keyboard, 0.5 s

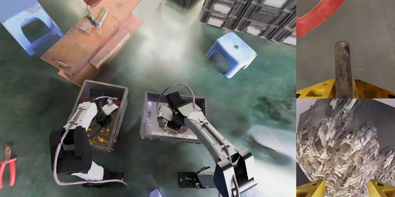R 146 792 208, 1 99 11, 41 -11 91, 42. L -229 856 221, 2 100 -5, 79 -4 -61, 16. Camera 877, 1 92 39, 100 -1 0

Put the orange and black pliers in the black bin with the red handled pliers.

R> a1 f10 x42 L> f10 x16
